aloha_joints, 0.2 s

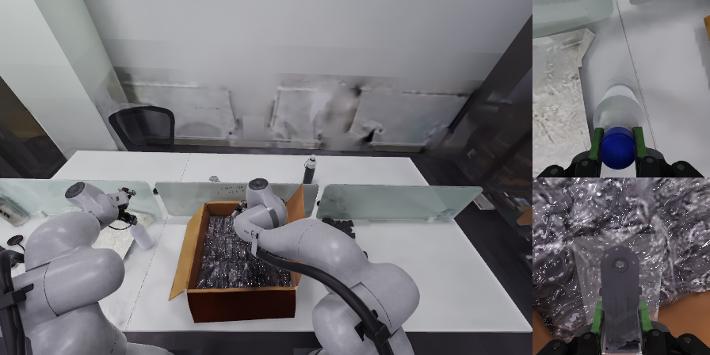R joints 30 -3 -1 -127 -1 124 -34, 460 -68 249, 0 -2 -100, 90 -43 1, 32. L joints -6 6 33 -125 -21 140 58, 543 545 228, 26 -7 -96, -25 -97 0, 31. Camera -60 -64 1152, 70 -3 -72, -2 -100 3
[-0.106, 0.103, 0.575, -2.183, -0.358, 2.444, 1.005, 0.34, 0.517, -0.044, -0.024, -2.217, -0.023, 2.169, -0.593, 0.36]

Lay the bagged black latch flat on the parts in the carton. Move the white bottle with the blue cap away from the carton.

[-0.111, 0.094, 0.579, -2.193, -0.356, 2.446, 1.006, 0.00, 0.535, 0.128, -0.012, -2.248, 0.012, 2.378, -0.586, 0.00]
